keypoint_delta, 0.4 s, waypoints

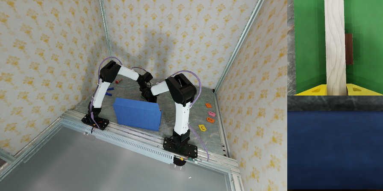R 58 689 573, -1 100 -6, 98 0 -20, 53. L 32 675 850, 28 90 34, 74 2 -67, 14. Camera 710, 0 64 77, 100 0 0

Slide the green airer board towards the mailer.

R500500500505500498495500500 L493492477496494524498495512
